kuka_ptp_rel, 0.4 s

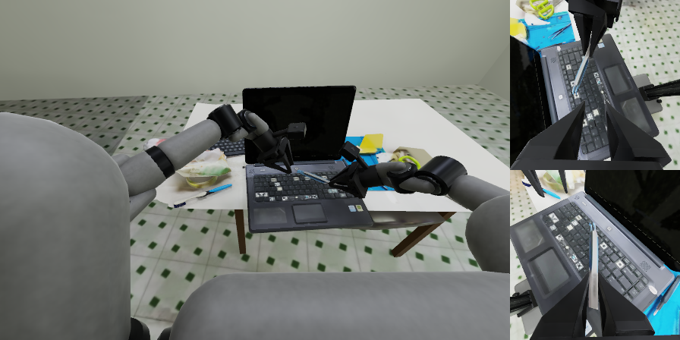R joints 7 73 -2 -133 39 31 -33, 473 -180 76, 39 62 -68, 84 -55 -3, 13. L joints -36 31 -42 -103 1 24 -74, 493 -42 126, -19 -64 -74, -96 28 0, 32. Torso joints 600. Base. Camera 64 59 551, 70 0 -72, 0 -100 0

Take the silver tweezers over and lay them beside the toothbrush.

R: PTP_REL {A1 -5.11, A2 -4.32, A3 -6.14, A4 -0.14, A5 -7.42, A6 0.00, A7 -6.46}
R: GRIP(5.5)
L: PTP_REL {A1 -0.24, A2 -3.19, A3 -0.84, A4 2.97, A5 -1.45, A6 -1.53, A7 -1.06}
L: GRIP(32.4)
SET_base({forward 0.0, left 0.0, turn_left -0.04})
